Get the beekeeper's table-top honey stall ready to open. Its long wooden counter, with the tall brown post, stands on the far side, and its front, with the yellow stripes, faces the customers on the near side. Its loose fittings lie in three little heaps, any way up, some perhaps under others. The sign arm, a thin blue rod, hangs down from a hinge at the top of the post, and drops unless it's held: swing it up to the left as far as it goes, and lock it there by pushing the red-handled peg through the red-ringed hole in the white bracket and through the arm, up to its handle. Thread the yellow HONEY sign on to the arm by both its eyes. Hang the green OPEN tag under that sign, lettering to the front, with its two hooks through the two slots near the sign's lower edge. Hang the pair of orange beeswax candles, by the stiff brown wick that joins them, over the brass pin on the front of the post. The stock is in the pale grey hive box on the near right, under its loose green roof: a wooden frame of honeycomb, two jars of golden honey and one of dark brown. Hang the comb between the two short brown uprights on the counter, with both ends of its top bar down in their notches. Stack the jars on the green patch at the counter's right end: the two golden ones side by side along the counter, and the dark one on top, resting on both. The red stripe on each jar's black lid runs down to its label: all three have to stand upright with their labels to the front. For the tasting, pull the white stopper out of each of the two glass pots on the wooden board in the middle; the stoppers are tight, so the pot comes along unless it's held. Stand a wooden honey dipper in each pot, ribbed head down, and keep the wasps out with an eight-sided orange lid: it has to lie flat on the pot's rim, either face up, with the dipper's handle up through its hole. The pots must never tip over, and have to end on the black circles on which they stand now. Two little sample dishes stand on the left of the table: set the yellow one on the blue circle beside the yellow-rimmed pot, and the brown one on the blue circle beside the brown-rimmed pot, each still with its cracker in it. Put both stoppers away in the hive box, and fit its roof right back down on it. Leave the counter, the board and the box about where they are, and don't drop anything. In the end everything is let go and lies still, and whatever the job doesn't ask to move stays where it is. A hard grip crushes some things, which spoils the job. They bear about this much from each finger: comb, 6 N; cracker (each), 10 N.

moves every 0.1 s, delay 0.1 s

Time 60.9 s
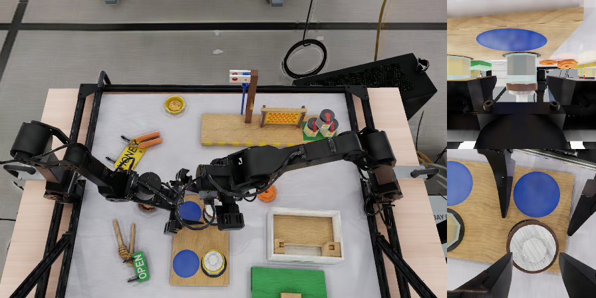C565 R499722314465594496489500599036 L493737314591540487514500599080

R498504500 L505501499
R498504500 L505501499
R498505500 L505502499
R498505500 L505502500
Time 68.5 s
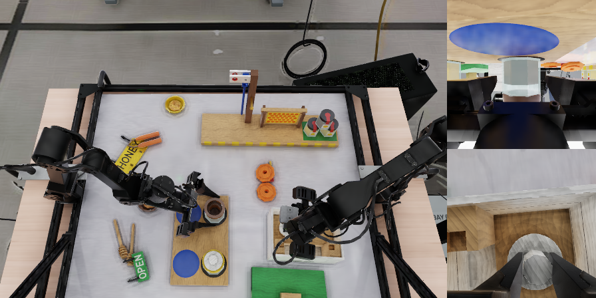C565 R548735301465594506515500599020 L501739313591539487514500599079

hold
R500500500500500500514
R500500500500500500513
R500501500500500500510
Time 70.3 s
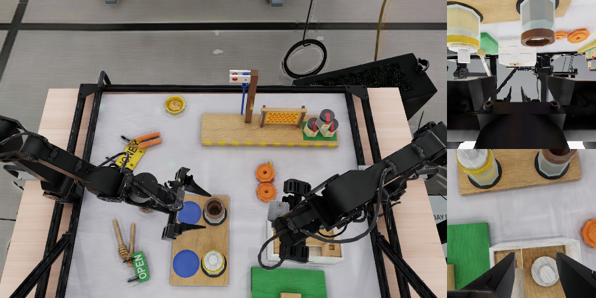C565 R536704296465593506515500599032 L495714305591539487515499599079

L501498501
hold
hold
hold
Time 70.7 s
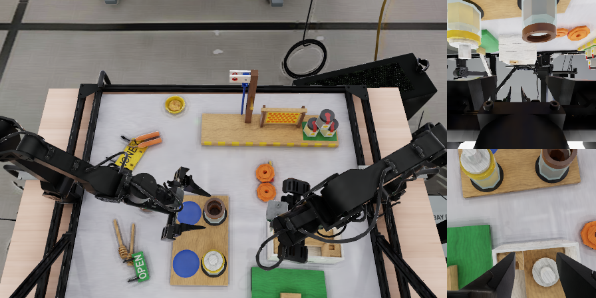C565 R536704296465593506515500599032 L495714305591539487515499599079

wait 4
L500504494499500500500
L498516479499502500500
L493530461499504501500
L487540451500505501500
L481541450500504500500
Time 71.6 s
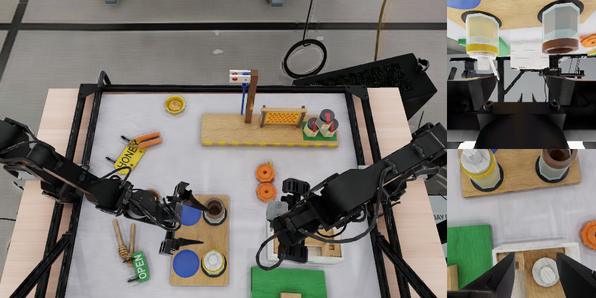C565 R536704296465593506515500599032 L492724292590539482519500598079

L479535459500504500500
L484522474
L493510491
L499503499
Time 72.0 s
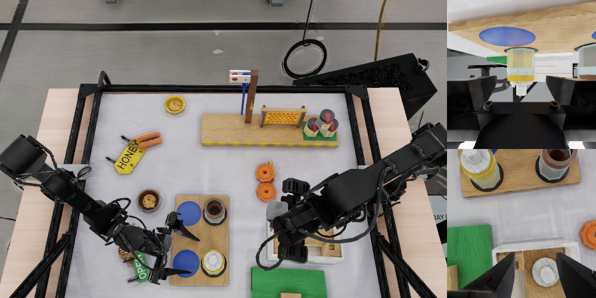C565 R536704296465593506515500599032 L486733280590539479523500597079

hold
hold
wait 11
R492502496499498501500
R471508486499493504500
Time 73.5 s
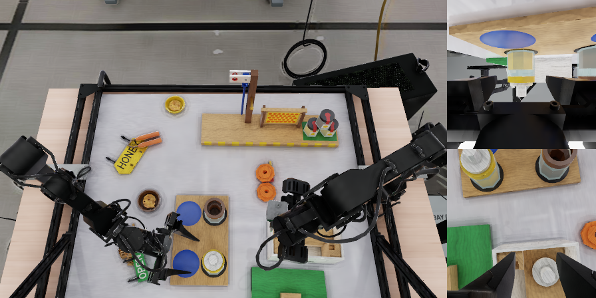C565 R535704295465593505514500599032 L486734281590539479523500597079

R447517474499488507500
R431524466500485509500
R429528467501485509500
R440526472501487509500
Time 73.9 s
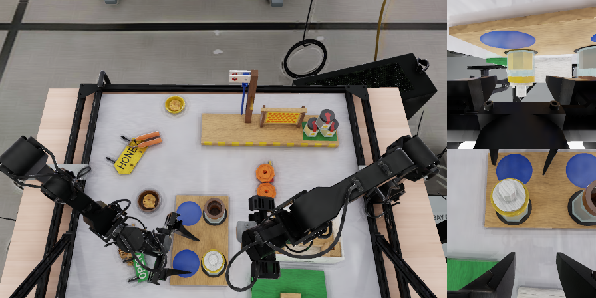C565 R508715282453588497493500600032 L486734281590539479523500597079

R461519482500491506500
R483509493500496503500
R496502498
hold
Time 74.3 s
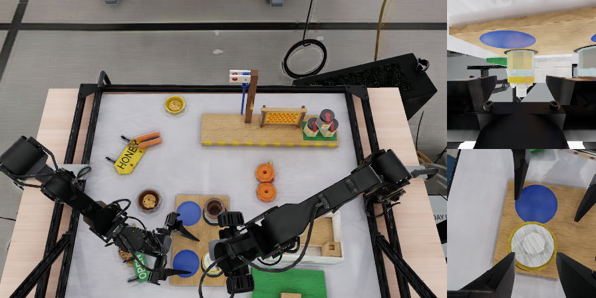C565 R501719279450587494487500599032 L486734281590539479523500597079

hold
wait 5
R497504500 L505501499
R495507500 L509503498
R493511500 L512504497
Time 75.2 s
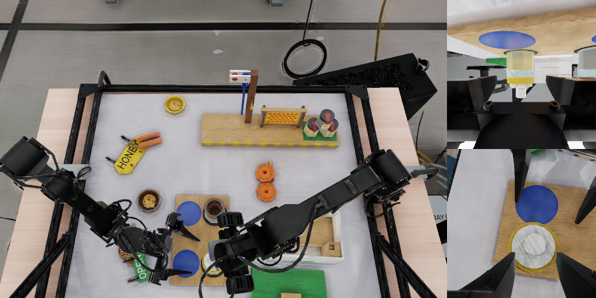C565 R500720279450586494488500599032 L488734281590539480522500598079

R494511499 L511504496
R496507500 L507502497
R496506500 L506502498
R496508499 L508503498
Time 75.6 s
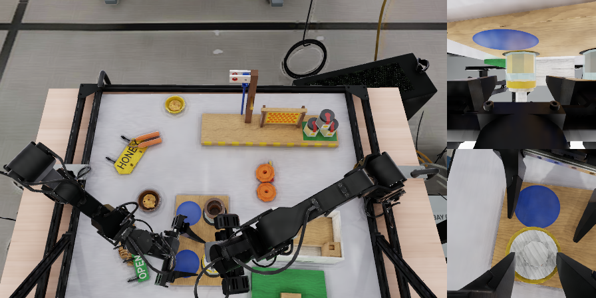C565 R498724278450586494488500599032 L492736280590539480522500598079

R496507499 L507503498
R497506500 L506502498
R497505500 L507502498
R497505499 L507502498
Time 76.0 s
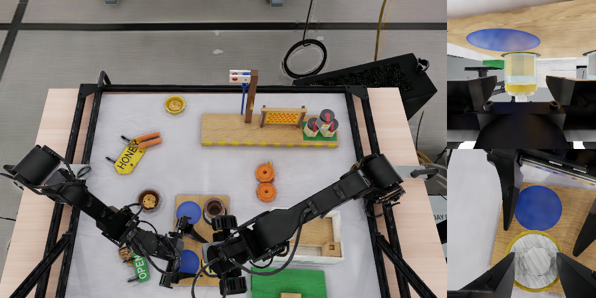C565 R496726278450586494488500599032 L495737279590539480522500598079

R498504500 L505501499
R499502500 L505501499
L505502499
L505502498
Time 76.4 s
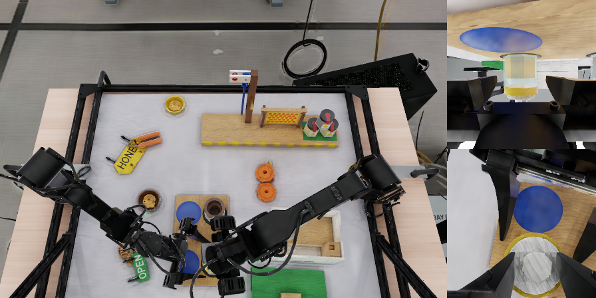C565 R496727278450586494488500599032 L497738278590539480522500598079

L504502498
L504501499
L503501499
L504501499
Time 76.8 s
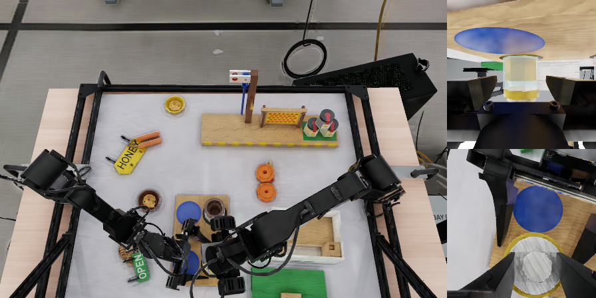C565 R496727278450586494488500599032 L498738278590539480522500598079

L504501499
L504501499
L504501499
L504501499
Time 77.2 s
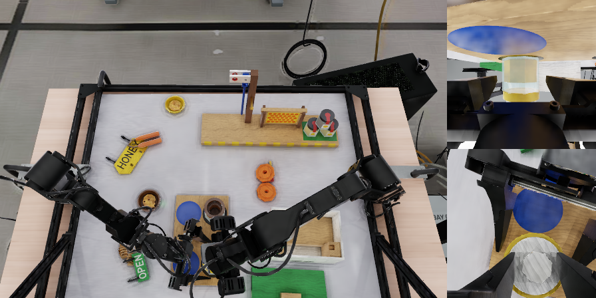C565 R496727278450586494488500599032 L499739278590539479522500598079

L504501499
L502501499
L501501499
L501501499
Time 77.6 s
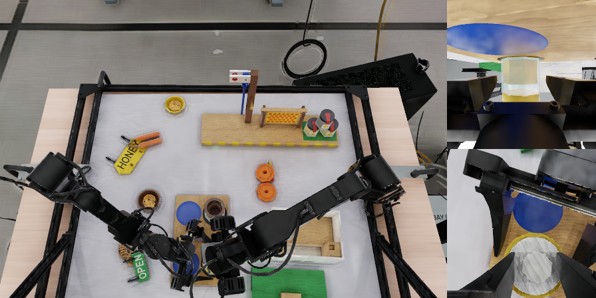C565 R496727278450586494488500599032 L500739278590539480522500598079

hold
hold
R500501500500501500478 L500499500500500499470
R500500500500501500478 L500499500500500499470
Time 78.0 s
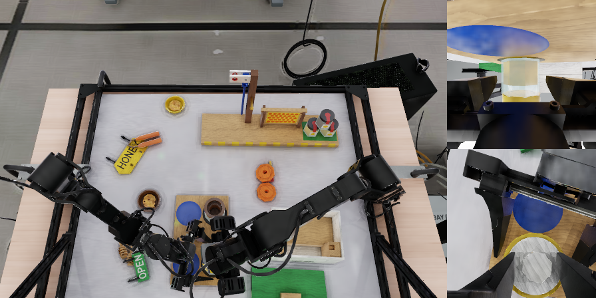C565 R496727278450586494488500599024 L501739278590539479522500598069

R500500500500500500487 L500500500500500500481
R500500500500500500491 L500501500500500500491
R500500500500500500491 L500500500500500500490
R500500500500500500491 L500500500500500500490
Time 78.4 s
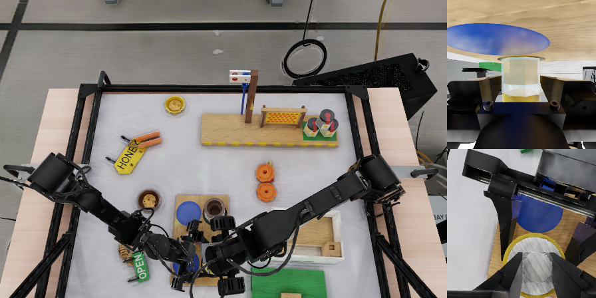C565 R496727278450587494488500599020 L501739277590539479522500597060

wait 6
R500496500
R500493500
R500489500
R500486500
R499474500 L499502500
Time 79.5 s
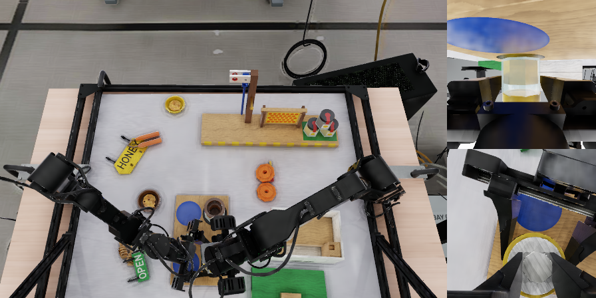C565 R496724278451587494488500599020 L501739278590538480522500598060

R500467500
R500478500
R501492500
hold
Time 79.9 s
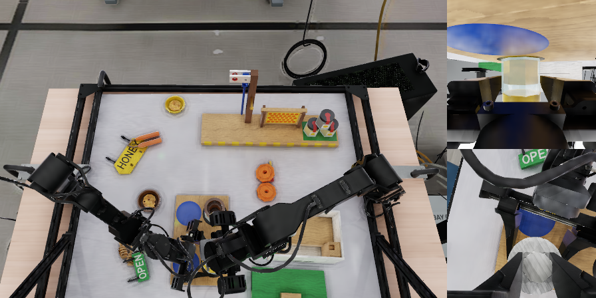C565 R496716278450586494488500599020 L501739278590538480522500598060

hold
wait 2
R503499500
R513496499500502500490
R528491497499503499490
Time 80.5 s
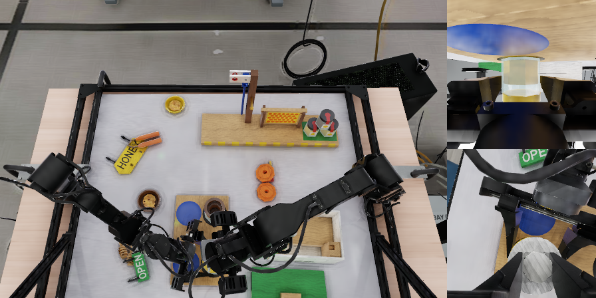C565 R498715278450587494488500599020 L501739278590538480522500598060

R542488498499505498490
R553488501500505498490
R562490505500506498490
R568493510500507499490
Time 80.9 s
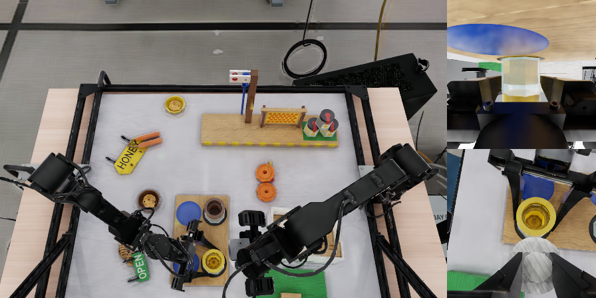C565 R522710279452588498497500600020 L501739278590538480522500598060

R570496515500507500490
R570502520500507500490
R567507525500507500490
R561512528500507500490
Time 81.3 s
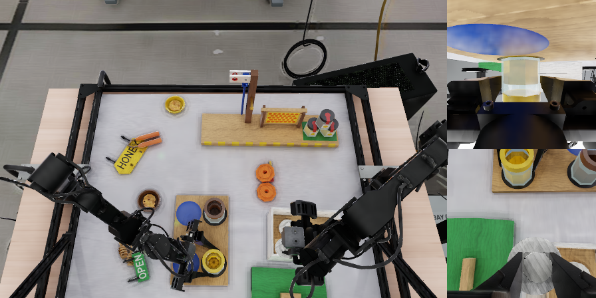C565 R546710286452588502505500600020 L501739278590538480522500598060

R553515528501506501490
R544517527500505502490
R535516524500504502490
R524513518500503501490
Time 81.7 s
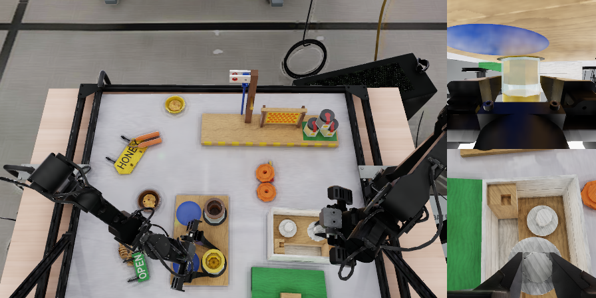C565 R566716298451587507513500599020 L501739278590538480522500598060

R514508511
R505503504
hold
hold
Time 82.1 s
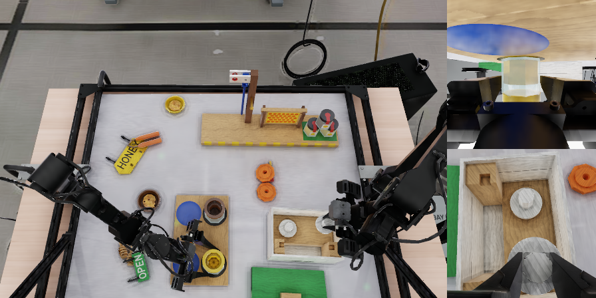C565 R568718300451587507514500599020 L501739278590538480522500598060

hold
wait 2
R500506500 L500500500500500500521
R500511500 L500500500500500500521
R500514500 L500500500500500500516
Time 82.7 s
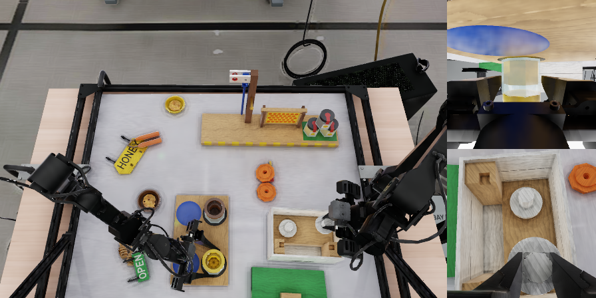C565 R568720300450587507514500599020 L500740277590539479522500597078

R499514499
R500514500
R500514500
R500514501
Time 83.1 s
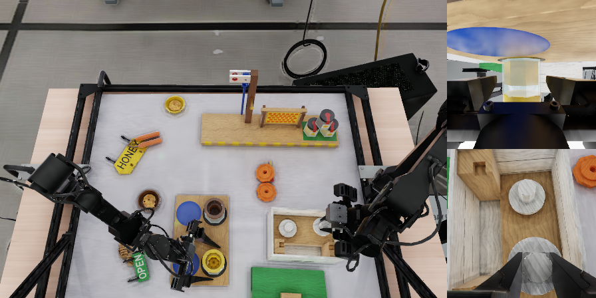C565 R568725300450587507514500599020 L500740277590539479522500597079

R500514500
R500515500
R500514499
R500514500
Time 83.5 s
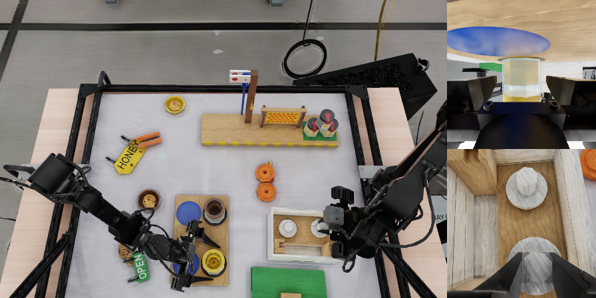C565 R568731300450586507514500599020 L501740277590539479522500597079

R500513500
R500509500
R500506500
R500502500
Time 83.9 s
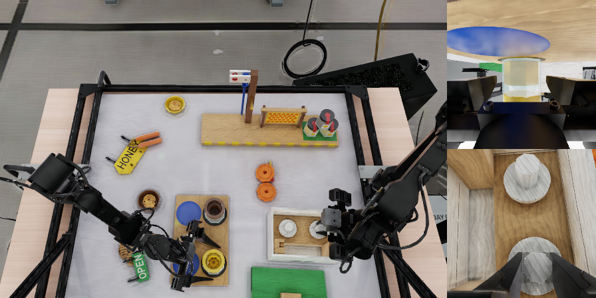C565 R568734300450586507514500599020 L501740277590539479522500597079

hold
R500501501500501500514
R500500500500501500513
R500500500500500500510
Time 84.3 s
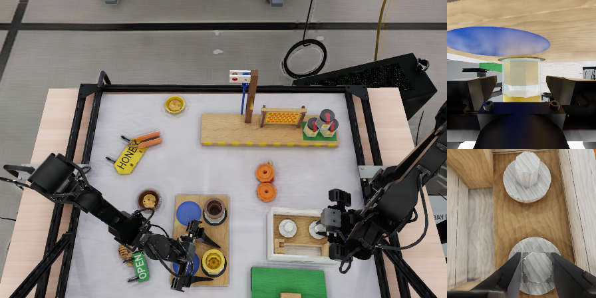C565 R568735300450586507514500599032 L501740277590539479522500597079

hold
hold
hold
hold
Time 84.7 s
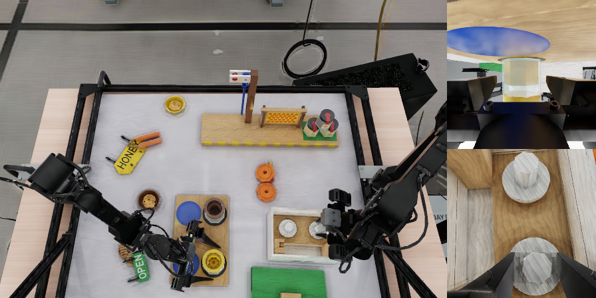C565 R568735300450586507515500599032 L501740277590539479522500597079

R500485500 L492487502
R500470499 L485473504
R498463496 L485465504
R497466493 L489464504
R494467487 L486465506
